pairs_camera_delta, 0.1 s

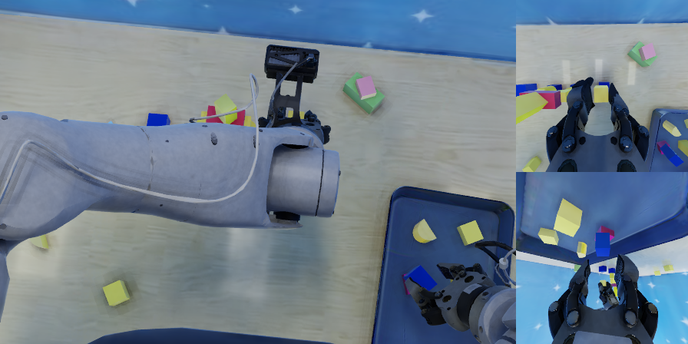R 243 155 933, -27 -11 96, -77 62 -15, 45. L 56 -81 966, 7 -37 93, 99 10 -3, 24. Camera 1020, 0 -23 -97

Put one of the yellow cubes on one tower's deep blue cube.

R: position x=+0 y=+0 z=+0 rotation rx=-0.1 ry=+0.1 rz=-0.1 grip=+1 | L: position x=+6 y=+11 z=+22 rotation rx=-0.2 ry=-0.4 rz=+0.3 grip=-18
